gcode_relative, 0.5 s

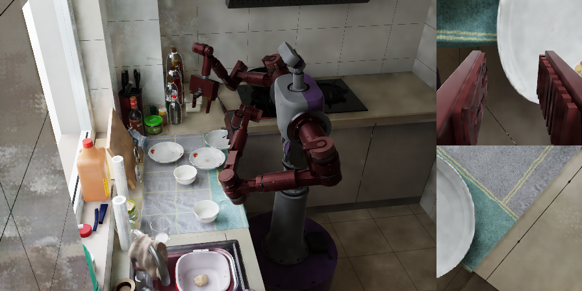R 391 -406 170, 18 21 -96, 65 -76 -5, 92. L 265 -202 93, 9 -50 -86, 14 -85 50, 23. Camera 511 1558 1278, -9 -82 -56, -99 11 0

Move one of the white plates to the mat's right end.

T2 G91 G1 X10.0 Y-20.1 Z-51.0 A0.0 B0.0 C0.0 S12.5
